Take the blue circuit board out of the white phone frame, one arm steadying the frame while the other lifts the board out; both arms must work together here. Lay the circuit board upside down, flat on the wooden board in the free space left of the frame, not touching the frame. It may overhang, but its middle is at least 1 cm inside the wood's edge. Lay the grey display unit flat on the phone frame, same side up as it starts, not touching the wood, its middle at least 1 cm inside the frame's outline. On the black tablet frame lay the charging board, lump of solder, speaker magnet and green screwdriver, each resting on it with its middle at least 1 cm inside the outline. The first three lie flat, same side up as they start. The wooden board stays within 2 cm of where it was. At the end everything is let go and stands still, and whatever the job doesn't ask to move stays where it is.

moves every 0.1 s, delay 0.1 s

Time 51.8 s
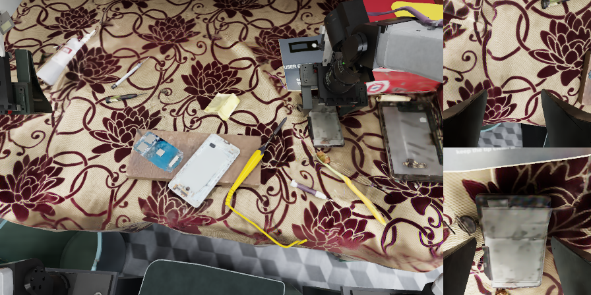C564 R552635338499595531600500503086 L405597319502584554600499498061

hold
hold
R500501500499500500460
R500501500499500500460
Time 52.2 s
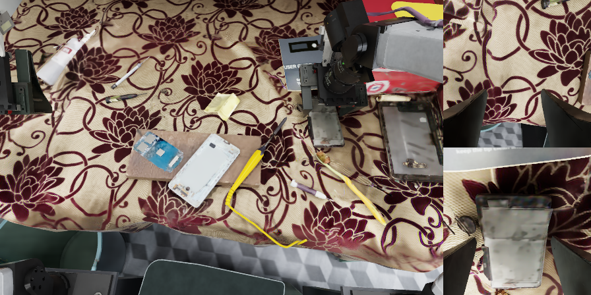C564 R552635338498595531600500504086 L405597319502584554600499498061

R501501500499500500460
R501501500499500500460
R500501500499500500460
hold
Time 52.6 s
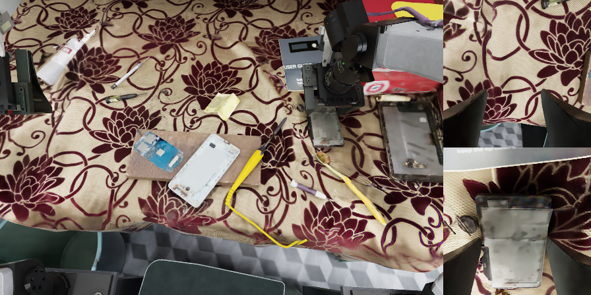C564 R552635338498595530600501504074 L405597319502584554600499498061

hold
hold
hold
R499483507504500501490
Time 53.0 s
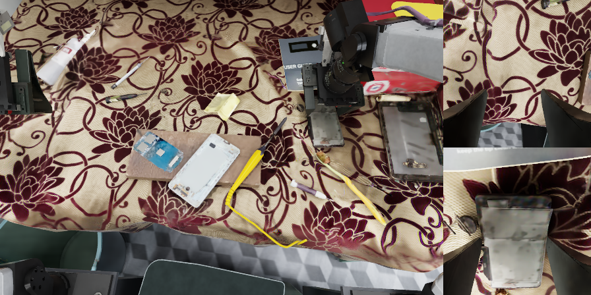C564 R552635338498595530600501504074 L405597319502584554600499498061

R497464514508500501490
R496454514509500502490
R497446516511500502490
R491440509510502502490
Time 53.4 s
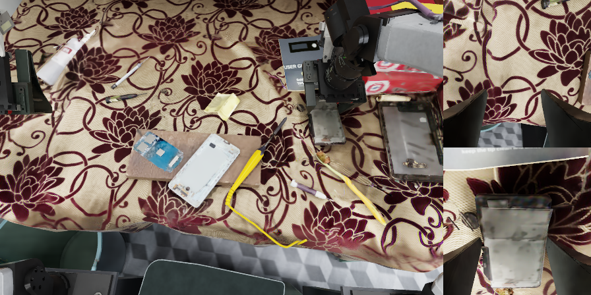C564 R552632338498596529600500504074 L405597319502584554600499498061

R484434503510504502490
R472435500512507503490
R462440497514511504490
R460447494512514504490
